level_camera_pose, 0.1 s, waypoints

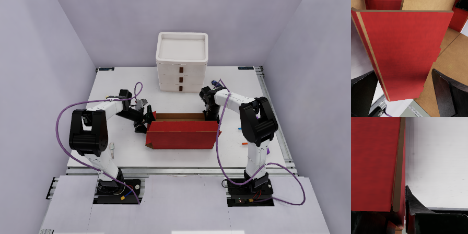R 176 833 395, 0 99 -13, 100 0 0, 8. L -133 783 393, 75 67 -1, 66 -74 7, 82. Camera 853, -1 86 51, 100 2 0
R544708349500599487600500500008 L467696348575567499566426507082

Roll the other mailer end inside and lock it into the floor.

R544708349502599487600498500000 L471691347582557499557418502082
